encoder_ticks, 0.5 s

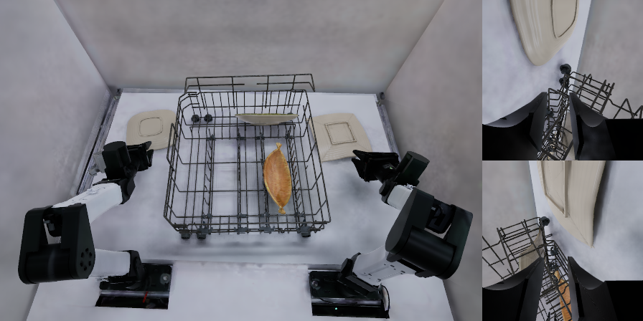R joints -29 91 36 20 -32 71, 384 -381 103, 87 12 -48, -48 -5 -88, 27. L joints 6 82 31 19 -4 -92, 395 325 111, 84 16 -53, 52 9 85, 26. Camera -89 -16 873, 50 3 -86, 3 -100 -1
1720,3086,2459,2279,1687,2861,27,2119,2979,2403,2266,2006,1006,26

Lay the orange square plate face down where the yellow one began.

done
